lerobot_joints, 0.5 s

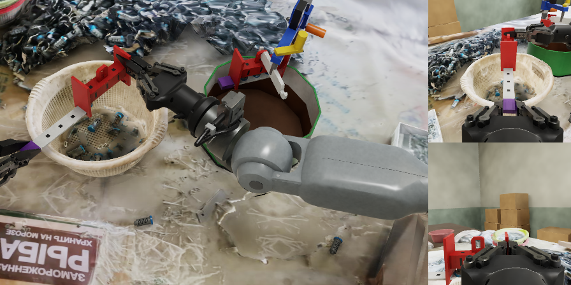R joints 2 67 -62 86 66 15 20, 628 206 193, 68 74 1, 74 -68 -1, 5. L joints 112 -10 -67 -102 -60 12 36, 472 346 144, 62 -59 -51, -68 -73 2, 22. Camera 9 197 851, 55 -17 -82, -9 -99 14
{"right_j1.pos": 1.8, "right_j2.pos": 66.5, "right_j3.pos": -62.3, "right_j4.pos": 86.2, "right_j5.pos": 65.7, "right_j6.pos": 14.5, "right_j7.pos": 20.4, "right_grip.pos": 6, "left_j1.pos": 111.6, "left_j2.pos": -9.6, "left_j3.pos": -66.7, "left_j4.pos": -102.1, "left_j5.pos": -60.3, "left_j6.pos": 12.3, "left_j7.pos": 35.9, "left_grip.pos": 24}

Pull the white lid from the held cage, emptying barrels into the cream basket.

{"right_j1.pos": 2.0, "right_j2.pos": 66.0, "right_j3.pos": -62.0, "right_j4.pos": 85.7, "right_j5.pos": 66.1, "right_j6.pos": 14.6, "right_j7.pos": 19.9, "right_grip.pos": 0, "left_j1.pos": 111.8, "left_j2.pos": -11.8, "left_j3.pos": -68.2, "left_j4.pos": -102.1, "left_j5.pos": -58.4, "left_j6.pos": 13.0, "left_j7.pos": 38.0, "left_grip.pos": 0}
